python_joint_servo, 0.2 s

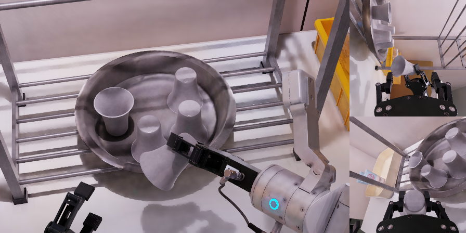R joints 31 30 -39 -112 99 16 -44, 534 -20 192, 78 52 -34, 16 -69 -70, 35. L joints 10 26 3 -120 -121 19 16, 468 122 182, 82 -58 0, 0 1 100, 68. Camera 116 76 782, 62 -12 -78, -18 -98 0
right.servo_j([0.543, 0.519, -0.684, -1.954, 1.735, 0.287, -0.763])
right.gripper.move(0.035)
left.servo_j([0.183, 0.447, 0.055, -2.094, -2.108, 0.330, 0.288])
left.gripper.move(0.068)

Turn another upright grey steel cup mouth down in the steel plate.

right.servo_j([0.649, 0.506, -0.742, -1.922, 1.694, 0.380, -0.847])
right.gripper.move(0.000)
left.servo_j([0.192, 0.448, 0.047, -2.098, -2.112, 0.330, 0.284])
left.gripper.move(0.069)
